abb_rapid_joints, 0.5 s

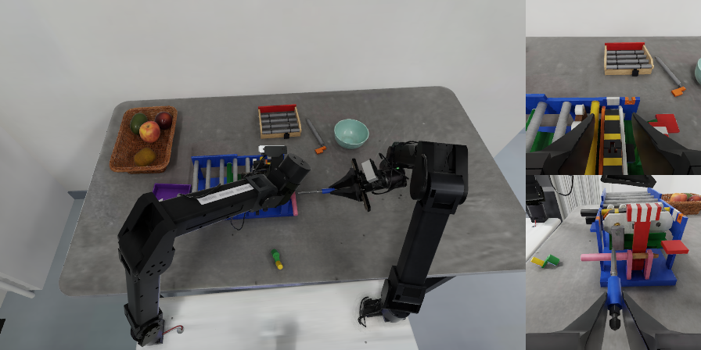R joints -15 119 72 -75 -72 -124, 322 -214 95, 1 95 -30, 100 -2 -3, 14. L joints -57 110 83 -17 -45 -34, 380 -36 176, 87 -2 -50, -3 -100 -1, 35. Camera -134 23 865, 57 -4 -82, -8 -100 -1
T_ROB_R: MoveAbsJ [-14.9,119.3,72.3,-74.6,-71.6,-123.9], vmax, fine, tool0;
T_ROB_R: g_MoveTo 13.8;
T_ROB_L: MoveAbsJ [-56.9,109.7,82.8,-16.7,-45.3,-34.4], vmax, fine, tool0;
T_ROB_L: g_MoveTo 35.1;

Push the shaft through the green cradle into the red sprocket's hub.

T_ROB_R: MoveAbsJ [-12.9,118.8,73.0,-74.2,-75.1,-122.3], vmax, fine, tool0;
T_ROB_R: g_MoveTo 0.0;
T_ROB_L: g_MoveTo 34.0;
